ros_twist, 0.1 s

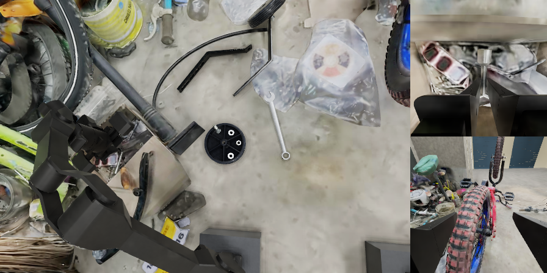R 360 -187 548, 98 2 -21, 1 -100 -2, 86. L 280 528 53, 0 0 -100, 74 -68 0, 7. Camera 179 96 743, 18 24 -95, 4 -97 -23

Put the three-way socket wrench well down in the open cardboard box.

right_twist: {linear: {x: 0.000, y: 0.000, z: 0.000}, angular: {x: 0.00, y: 0.00, z: 0.00}}
right_gripper: {position: 0.086}
left_twist: {linear: {x: 0.001, y: -0.006, z: 0.000}, angular: {x: 0.00, y: 0.00, z: 0.00}}
left_gripper: {position: 0.028}
